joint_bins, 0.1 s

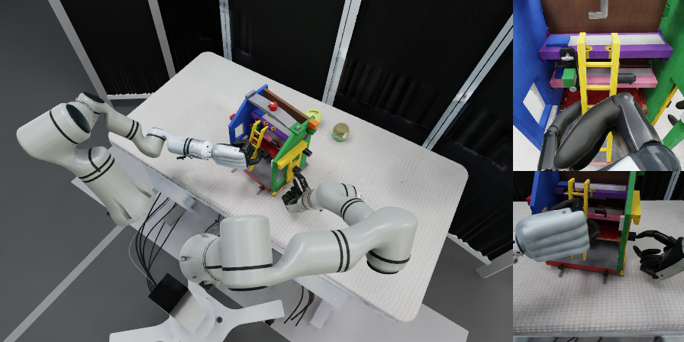R joints 44 -76 34 -90 -87 -28 -205, 406 -117 74, 82 57 0, 0 0 -100, 30, tips -17 96 111, -32 122 134, -29 87 77, -41 86 60, -60 81 54. L joints -30 -100 -27 -73 -30 -51 -103, 389 30 153, 89 -15 -43, -18 -98 -2, 37, tips 18 92 115, 42 121 139, 36 84 80, 48 85 63, 64 81 53. Camera -136 -338 976, 46 31 -83, 57 -82 0

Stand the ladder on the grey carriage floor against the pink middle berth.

128 128 128 128 128 128 128 87 128 128 128 128 128 128 128 128 128 128 128 128 128 128 128 126 127 128 131 128 127 127 0 128 128 128 128 128 128 128 128 128 128 128 128 128 128 128
